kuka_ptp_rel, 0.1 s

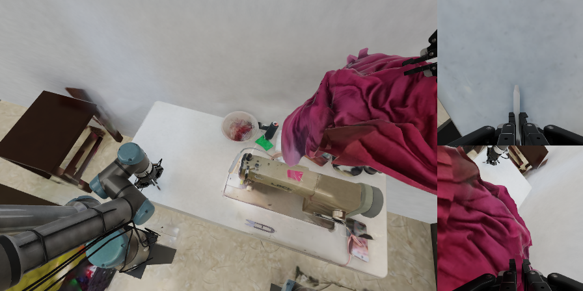R joints 80 -88 36 -54 -63 45, 449 -191 715, 33 41 -85, 68 52 52, 10. L joints 67 -104 154 -140 -90 98, 277 402 18, 0 0 -100, 86 -51 0, 8. Camera 71 35 996, 43 14 -89, 30 -95 0

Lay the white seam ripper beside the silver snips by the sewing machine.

R: GRIP(0.0)
L: PTP_REL {A1 0.02, A2 -0.32, A3 -0.12, A4 0.44, A5 0.00, A6 0.02}
L: GRIP(0.2)
